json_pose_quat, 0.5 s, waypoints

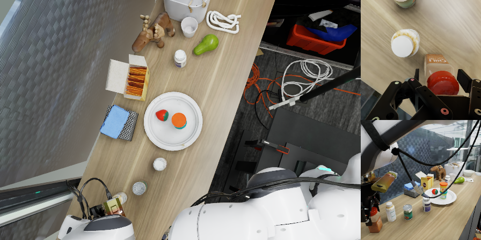R 652 378 67, 0 0 -100, -71 71 0, 70. Camera 502 80 1040, 6 -12 -99, -93 -38 -1
{"arm": {"position": [0.652, 0.378, 0.067], "rotation": [0.001, 0.384, -0.923, -0.002], "gripper": 0.070}}

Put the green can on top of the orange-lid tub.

{"arm": {"position": [0.640, 0.366, 0.127], "rotation": [0.001, 0.383, -0.924, -0.002], "gripper": 0.072}}
